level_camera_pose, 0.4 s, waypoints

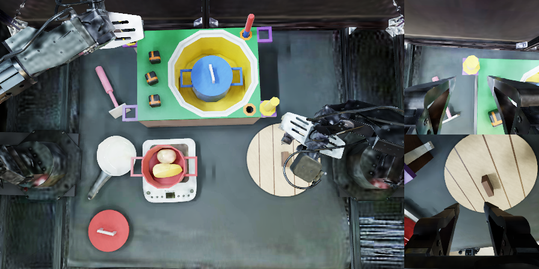R 221 715 53, -23 95 -20, 88 11 -47, 35. L -202 618 307, -1 87 49, 100 -2 6, 43. Camera 851, -1 99 11, 100 1 0
R555679263477595480588511453035 L450655327499587549600498506043

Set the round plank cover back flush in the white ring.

R558686259501597474600499501034 L449654327500587549600498505045
